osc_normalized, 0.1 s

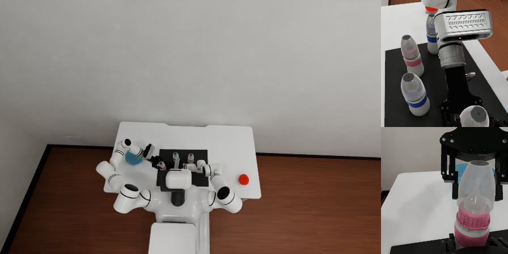R 281 155 47, 9 88 -46, 99 -11 0, 47. L 282 159 134, -17 -63 -76, -97 26 0, 43. Camera -120 -47 1480, 47 0 -88, 1 -100 1

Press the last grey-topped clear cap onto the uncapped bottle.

[0.000, 0.000, 0.000, 0.000, 0.000, 0.000, 0.90, 0.000, -0.002, -0.010, 0.000, 0.000, 0.000, 1.00]
